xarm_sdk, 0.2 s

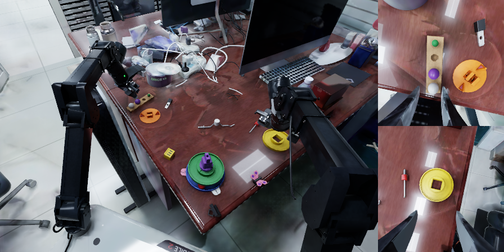R 481 -193 121, 43 -22 -87, -37 -93 5, 62. L 508 421 75, 25 -10 -96, -38 -93 -1, 37. Camera -43 -61 654, 61 24 -75, 36 -93 0
right.set_servo_cartesian([480.5, -193.4, 120.8, 177.0, -28.9, -20.3])
right.set_gripper_position(602)
left.set_servo_cartesian([508.4, 420.7, 74.6, -179.6, -15.6, -22.4])
left.set_gripper_position(360)

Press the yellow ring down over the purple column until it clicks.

right.set_servo_cartesian([508.8, -202.4, 87.4, 180.4, -30.1, -19.1])
right.set_gripper_position(607)
left.set_servo_cartesian([507.1, 422.1, 70.7, -179.8, -15.1, -22.6])
left.set_gripper_position(371)
